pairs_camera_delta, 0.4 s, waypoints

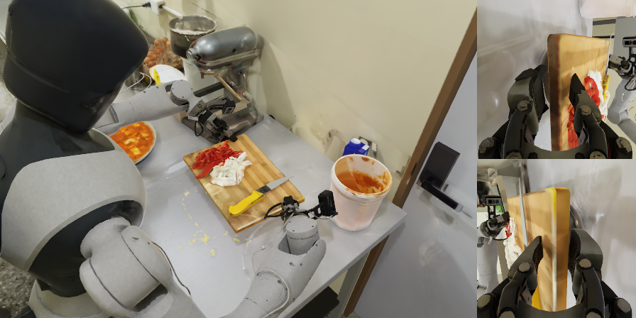R 149 136 1173, -4 -28 96, 24 93 28, 30. L -21 -67 1382, 76 65 0, 28 -32 -91, 25. Camera 1010, 2 -73 -68

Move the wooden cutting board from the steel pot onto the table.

R: position x=+0 y=-24 z=-20 rotation rx=+0.7 ry=+0.1 rz=-0.5 grip=-30 | L: position x=+2 y=-22 z=-21 rotation rx=+0.0 ry=+0.6 rz=-0.4 grip=-25
